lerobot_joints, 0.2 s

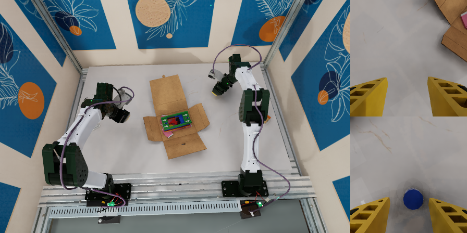R joints 0 142 126 -58 -26 -58, 539 -237 45, 23 43 -87, 87 -49 -1, 50. L joints -6 82 61 -42 4 30, 339 258 135, 44 -12 -89, -56 -81 -17, 52. Camera -170 -9 956, 50 1 -86, -2 -100 -2
{"right_j1.pos": 0.1, "right_j2.pos": 142.3, "right_j3.pos": 125.6, "right_j4.pos": -58.1, "right_j5.pos": -26.0, "right_j6.pos": -57.6, "right_grip.pos": 54, "left_j1.pos": -5.9, "left_j2.pos": 81.6, "left_j3.pos": 61.2, "left_j4.pos": -42.1, "left_j5.pos": 4.1, "left_j6.pos": 30.3, "left_grip.pos": 56}

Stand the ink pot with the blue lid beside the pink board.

{"right_j1.pos": 0.0, "right_j2.pos": 142.9, "right_j3.pos": 123.2, "right_j4.pos": -54.5, "right_j5.pos": -26.0, "right_j6.pos": -58.2, "right_grip.pos": 54, "left_j1.pos": -5.9, "left_j2.pos": 81.6, "left_j3.pos": 61.2, "left_j4.pos": -42.1, "left_j5.pos": 4.1, "left_j6.pos": 30.3, "left_grip.pos": 56}
